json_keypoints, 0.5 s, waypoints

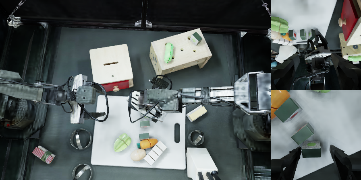R 25 -20 32, 1 1 -100, 49 87 2, 61. L 25 128 165, 6 -75 -66, 100 2 7, 61. Camera -150 17 903, 29 0 -96, 5 -100 1
{"right": {"points": [23.8, -22.0, 151.9, 5.4, -55.5, 31.2, 45.3, 14.6, 32.6]}, "left": {"points": [17.7, 217.9, 243.9, 66.1, 128.8, 167.9, -15.1, 127.1, 161.9]}}

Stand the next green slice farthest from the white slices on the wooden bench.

{"right": {"points": [22.9, -26.2, 144.8, 4.1, -61.6, 24.6, 44.5, 9.1, 25.0]}, "left": {"points": [17.8, 217.8, 244.0, 66.2, 128.9, 167.7, -14.9, 127.2, 161.7]}}
